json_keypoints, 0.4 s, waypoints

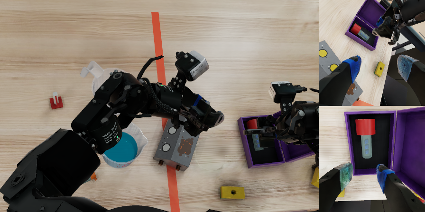R 250 -212 85, 17 -9 -98, 2 -100 9, 31. L 268 -50 185, 1 -89 -45, -75 -30 59, 50. Camera 1 202 865, 37 -20 -91, -8 -98 18
{"right": {"points": [228.7, -201.3, 202.2, 249.3, -186.7, 82.2, 250.1, -237.5, 87.0]}, "left": {"points": [267.6, 57.1, 239.0, 242.2, -60.5, 205.3, 294.6, -39.5, 164.6]}}

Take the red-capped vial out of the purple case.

{"right": {"points": [242.3, -197.7, 184.7, 257.6, -183.5, 63.8, 260.0, -234.4, 69.0]}, "left": {"points": [276.4, 72.6, 246.3, 255.7, -46.4, 214.5, 305.6, -23.3, 171.8]}}
